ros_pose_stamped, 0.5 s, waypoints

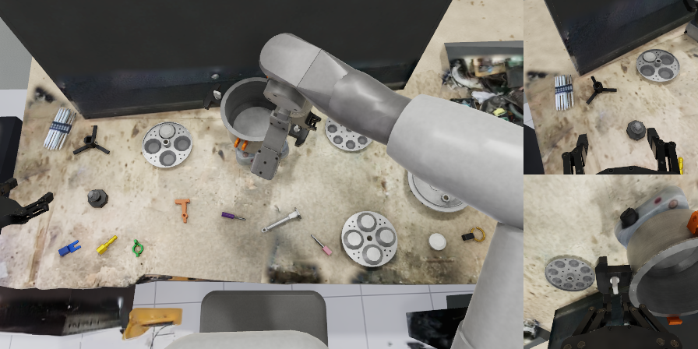R 504 -72 170, 23 -11 -97, 42 91 0, 12. L 362 444 170, 76 -28 -58, -35 -94 -2, 72. Camera 146 0 849, 34 0 -94, 0 -100 0
right_pose: {position: {x: 0.5041, y: -0.0716, z: 0.1695}, orientation: {x: 0.213, y: 0.968, z: -0.028, w: 0.126}}
right_gripper: {position: 0.0120}
left_pose: {position: {x: 0.3618, y: 0.4442, z: 0.1700}, orientation: {x: 0.874, y: -0.164, z: 0.450, w: 0.075}}
left_gripper: {position: 0.0724}

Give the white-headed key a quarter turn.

right_pose: {position: {x: 0.5111, y: -0.0745, z: 0.1418}, orientation: {x: 0.213, y: 0.968, z: -0.029, w: 0.127}}
